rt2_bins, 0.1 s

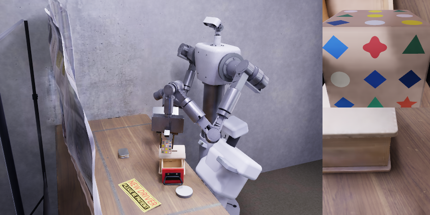R 401 133 161, 31 76 -57, 92 -39 -1, 84. L 475 352 188, 2 -4 -100, 91 -42 4, 54. Camera 994 1674 924, -32 -88 -34, -94 35 0

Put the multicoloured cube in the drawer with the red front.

0 121 134 124 128 126 120 28 124 140 123 129 129 131 138
